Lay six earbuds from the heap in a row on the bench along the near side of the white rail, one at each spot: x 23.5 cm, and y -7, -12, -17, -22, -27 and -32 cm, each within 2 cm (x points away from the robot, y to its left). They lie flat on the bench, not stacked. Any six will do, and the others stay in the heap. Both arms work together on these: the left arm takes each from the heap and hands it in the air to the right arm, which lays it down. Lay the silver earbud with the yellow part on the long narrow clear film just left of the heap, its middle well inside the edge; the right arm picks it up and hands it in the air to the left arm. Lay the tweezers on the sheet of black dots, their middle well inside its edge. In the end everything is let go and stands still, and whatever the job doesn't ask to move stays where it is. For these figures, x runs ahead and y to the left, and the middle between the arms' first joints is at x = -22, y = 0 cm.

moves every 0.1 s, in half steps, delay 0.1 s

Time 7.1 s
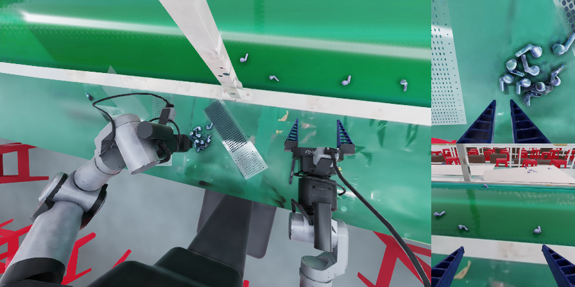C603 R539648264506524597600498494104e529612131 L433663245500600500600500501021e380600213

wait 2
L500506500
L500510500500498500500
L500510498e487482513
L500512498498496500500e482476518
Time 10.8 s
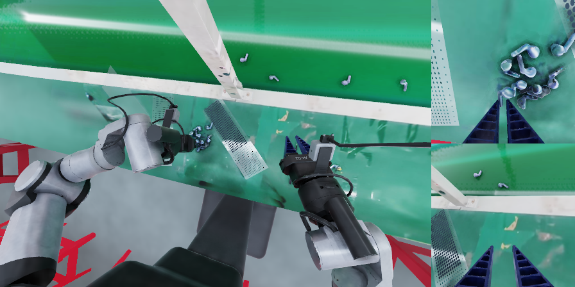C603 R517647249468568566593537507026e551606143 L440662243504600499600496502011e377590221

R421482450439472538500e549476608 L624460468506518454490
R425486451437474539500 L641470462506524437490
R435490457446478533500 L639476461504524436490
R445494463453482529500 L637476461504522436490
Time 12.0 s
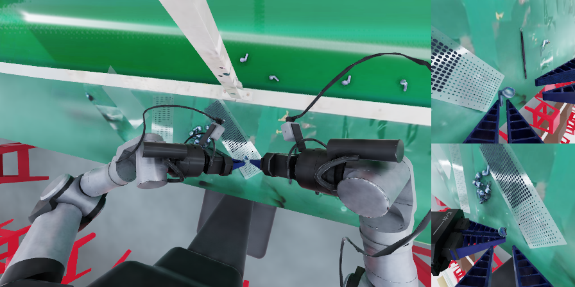C603 R495643234429570508570572494026e558601171 L488652231570571495568431475011e379601210

R492504502
R486510501
R476520503
R470526503
R470526503
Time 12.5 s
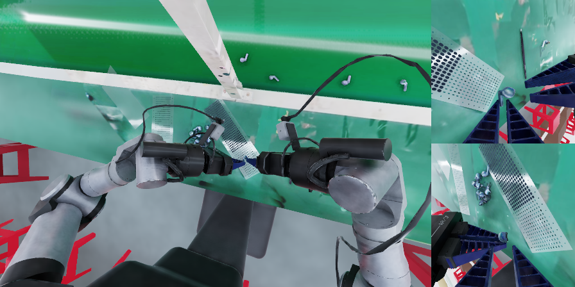C603 R491646235429570508570571494026e556602171 L488652231570571495568431475011e379601210

R474526502
R484516502500498498474
R494506499500498498474
R496500501502500500488
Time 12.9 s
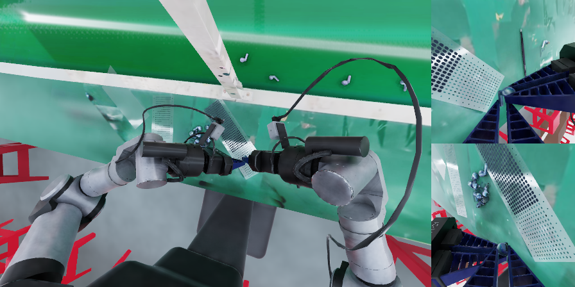C603 R487650235430571507570571494013e553603172 L487652232570571495568431475011e379601210

R498500500502500502488
R498500498500500502488
hold
hold
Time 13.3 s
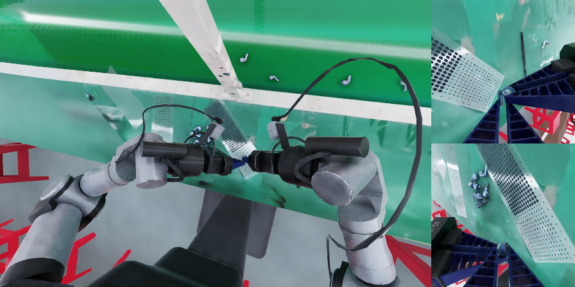C603 R487650235429570508570571495013e553603172 L487652232570571495568431475011e379601210

hold
L500498498500500500514
L500498500500500500510
R501500506500502500490 L486492503501502504507
R505504511500506500490 L473486506501504506500
R523514548500530508490 L449494528511518522500
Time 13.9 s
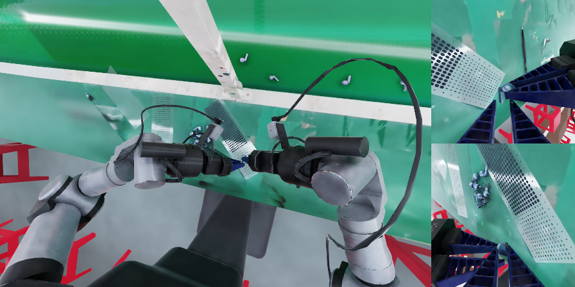C603 R487650236429570509570571494013e553604171 L486651231569572494569432474020e379599212

R541526581501554514490 L428510543517532539500
R558540602500570516490 L417526558522540552500
R560542612498578519490 L414540563526546560500
R564544611498578519490 L414544564526548560500
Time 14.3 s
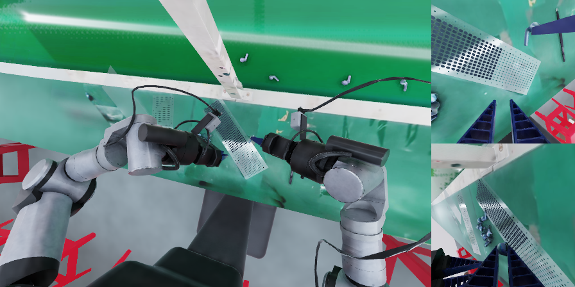C603 R497657257434561544549579464013e548608166 L467656241536593491576466444020e383590225

R559544608500574518490 L418542562523546558500
R541542573499550513490 L437532547518534545500
R523538538499526506490 L458520532513524530500
R514528517500512502490 L479510515507512515500
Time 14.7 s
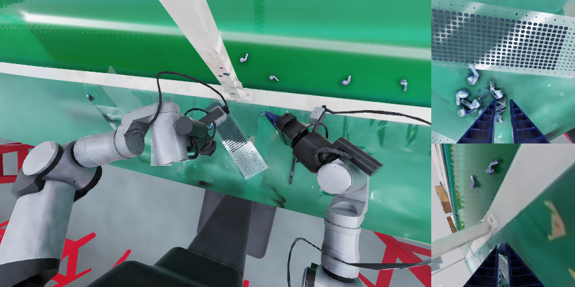C603 R505664272448555565525583450013e540611165 L455662250504600498565496424020e393585234

R505522505 L494502508
R503514503e513494505
R500506502e517494504
hold
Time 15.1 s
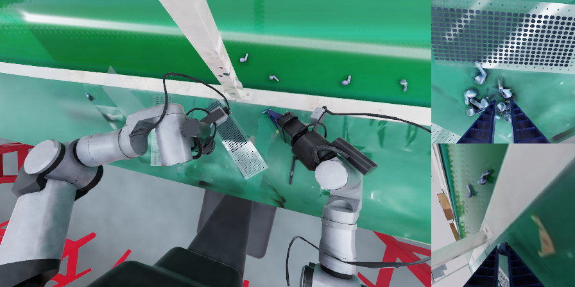C603 R506668274450555567523583449013e540612166 L453663251500600500563500422020e394584234

hold
hold
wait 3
R500500502500500500514 L502506502500498500500
R500500502500500500506 L505512505
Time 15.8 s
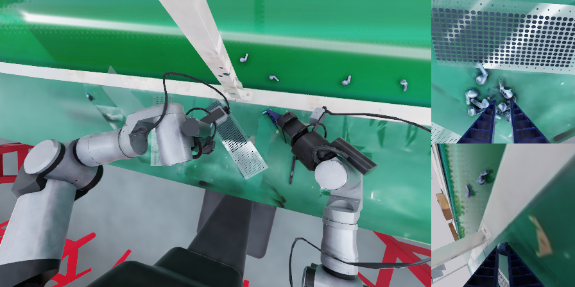C603 R506668274450555567523583449015e541611165 L453663252500600501563500422020e395585234

R505496495 L509522504498496500500
R508492490 L507528505
R513488483 L504530501
R516486478 L502530498
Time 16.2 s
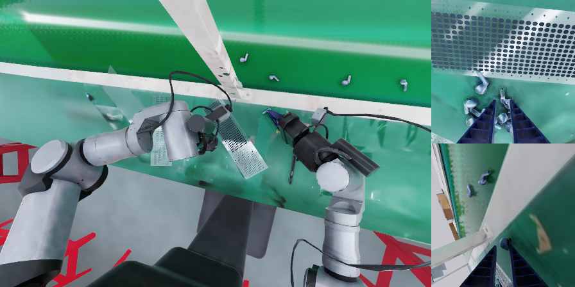C603 R508666272450555567523583449019e542611164 L455668253500600500564500423020e397586234

R512482481 L499522494
R505478485500498498500e521494483 L499512496
R497470478503492495507e524492480 L502504498500498500479
R489466468505486493507 L501502496500498500479
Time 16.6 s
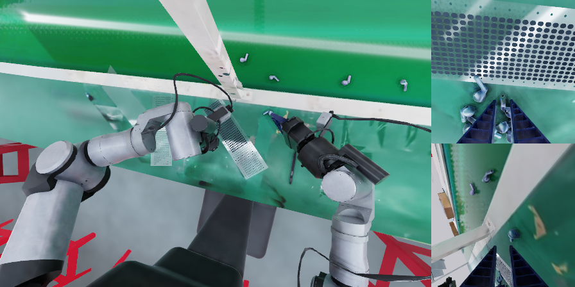C603 R509662269450555567525583450021e546610159 L454671253500600500565500424008e397587233

R478468448506478488505 L501494496500500500492
R473470436509472484500 L501488496500500498494
R471472427508468482500 L507466494500500498494
R470470423510466481500 L515448493500498498494
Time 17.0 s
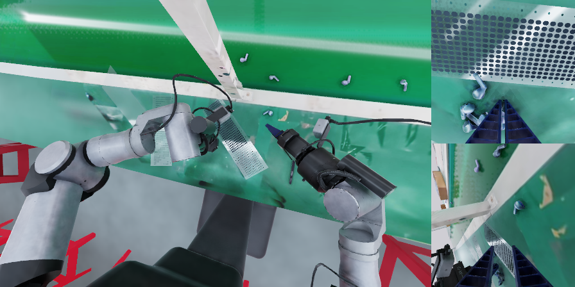C603 R505656258444557561540582459026e550608153 L454669252499600500565500424006e397587233

R468468421510466481500 L547444483495490485494
R468468421508466482500 L567446471490480474494
R468468423510466481500 L582458463484466454494
R471470425510468481500 L589470457479456441494
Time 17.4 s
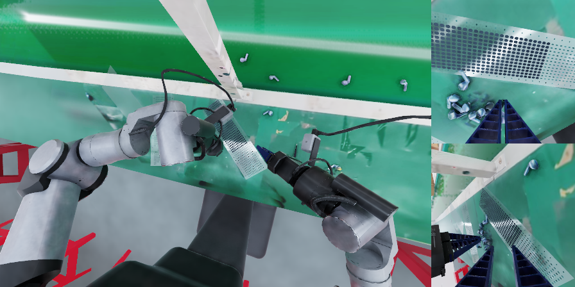C603 R499649242439561550559578477026e556604146 L465658248514599496572486432006e395586233

R475474434507472484500 L584476456474452438494
R480478447508478488500 L588474454473454436494
R487488468505486493500 L568478464478460448494
R493494479501492496500 L551482470483468459494
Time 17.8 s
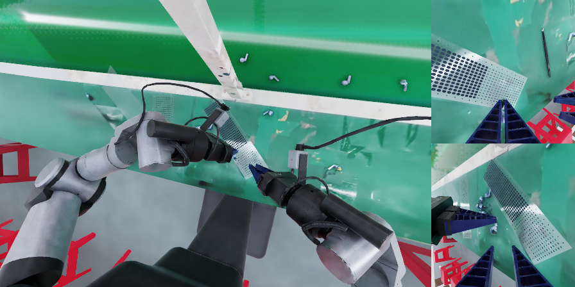C603 R494644230437565543569572492026e560600142 L483653240558581492574444463006e385595221

R498498492 L529490483491482477494
L508498492496494493494
L504496501
hold
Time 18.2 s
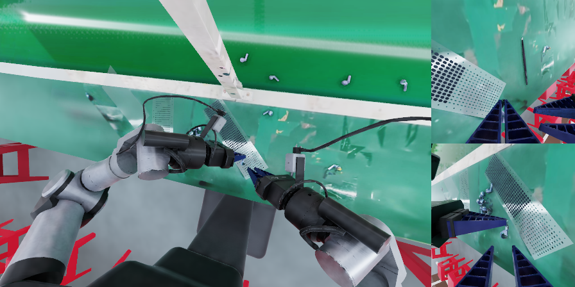C603 R493643229436565541570571495026e561600142 L488651237569572495569432474006e382600214

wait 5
R494506501
R489512505
R482518510
R477524515
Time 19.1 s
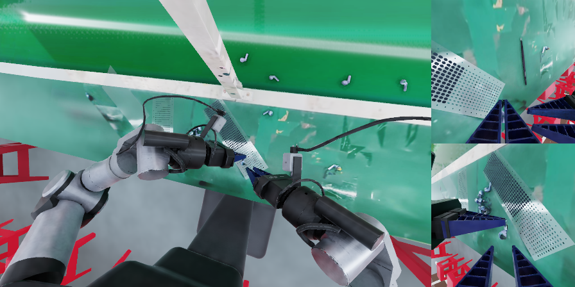C603 R491646229437566541570571494026e559601143 L489651237570572495568432475006e382600213

R476524514
R479520515
R488512511502500500474
R495504505502500500474
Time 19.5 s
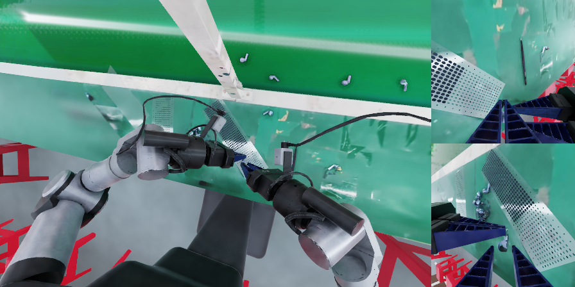C603 R487650232437566541570571495013e556604145 L489651237570572495568432475006e382600213

R498500502500500500488
R498500502500500500490
R498500502500500500490
R498500502500500500490
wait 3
L500498498500500498524
L500498498500500498524
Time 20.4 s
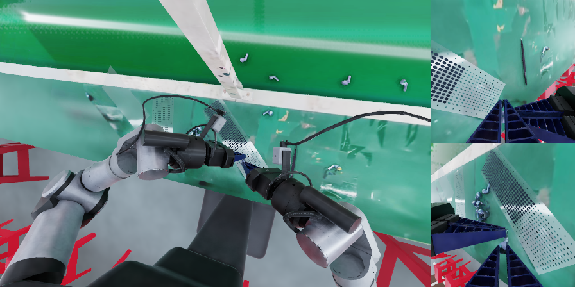C603 R487650232437566541571571495011e556604145 L489651237570571495568431475012e381600213

R504500507500504502490 L484492504501500504517
R508502510500506502490 L467488509502502508500
R532514542500526508490 L433498529507512523500
R556526576499546515490 L400514549513522540500
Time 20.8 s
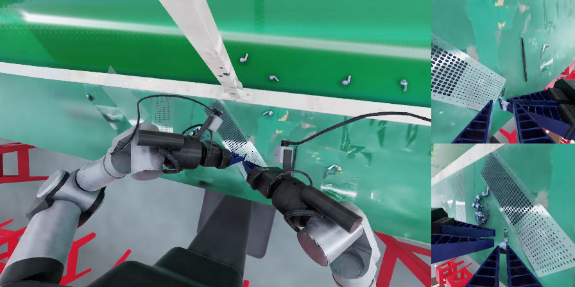C603 R489651236438564547567573490011e553606145 L482650237564576492572437471028e380596217

R577538595498560517490 L382532568518528553500
R586540608498566519490 L376546569520532561500
R588544607498566519490 L375548571520532563500
R585544606498564519490 L376546569520530563500
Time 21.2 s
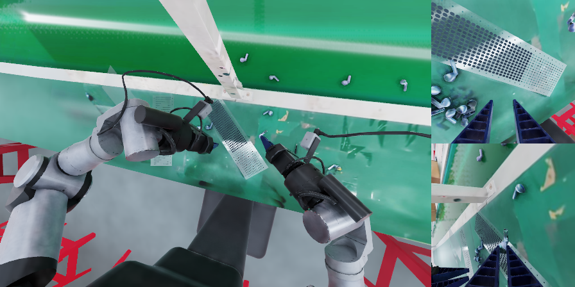C603 R504658255455558568549580465011e545610145 L460657249531595493581470449028e381588227

R560538575499546513490 L405534552515522548500e530488524
R537536545500528508490 L438522534509514531500e522496514
R517530521499512504490 L469512517504506516500
R508524506e516496509 L490504508
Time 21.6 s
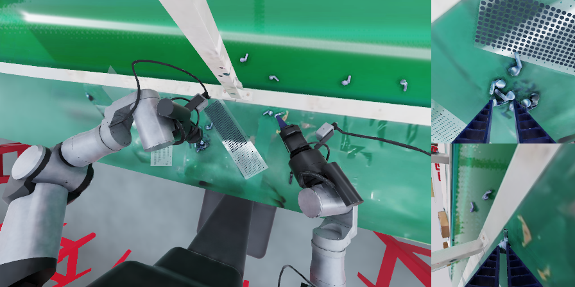C603 R515667269472555578529583452011e537614150 L442663258500600499577499436028e387584232

R502512502e521494503 L497500505
R502510500 L495500503
L495500503
L495500503
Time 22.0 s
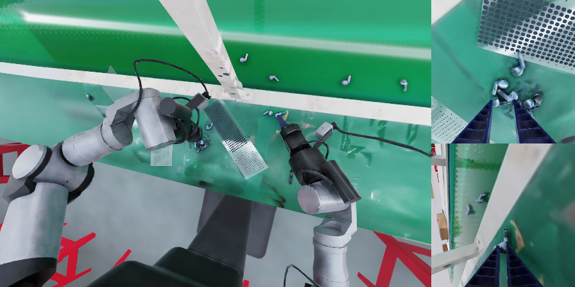C603 R515668270472555578529583452011e538613151 L443663258500600499577499436028e387584232

L495500503
L495500503
L497500503
hold
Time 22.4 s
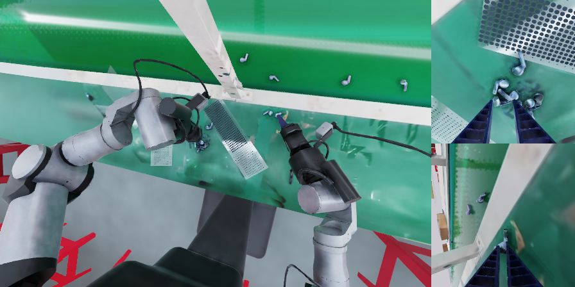C603 R515668270472555579529583452011e538613151 L442663258500600500577500436028e388584232

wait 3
R500500498500500500514 L501506504
R500500498500500500506 L503512505500502500500
R503496493 L509522504
R504490489 L509530504500502498500
R504482483 L505530503
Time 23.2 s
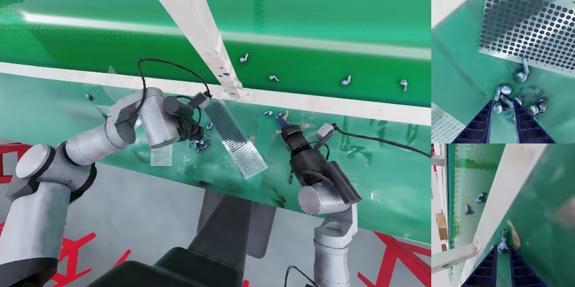C603 R516669268472556578530582452016e539613150 L443666260500600500576500435028e389585232

R506476480 L500530498
R503472485e518492480 L501522496
R500470490e517492484 L501512496
R486462485503490497510 L502506498500500500471
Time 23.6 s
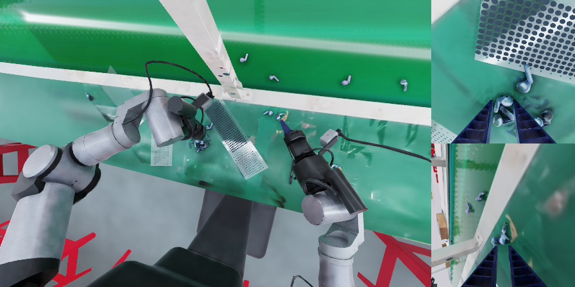C603 R517665264472556578529582452016e542611145 L443671260500600500576500435028e390586231

R478458474503482495510 L501504496500500500471
R466458460503472493506 L501494496500500500480
R457462446502464491500 L501488496500500500480
R455462438502460489500 L510466492500500498480
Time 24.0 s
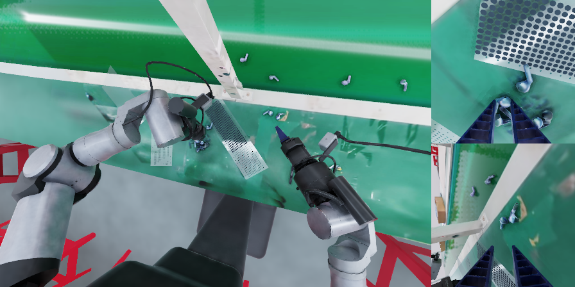C603 R513659257463557573540581457026e548608142 L443670260500600500576500434021e390586232

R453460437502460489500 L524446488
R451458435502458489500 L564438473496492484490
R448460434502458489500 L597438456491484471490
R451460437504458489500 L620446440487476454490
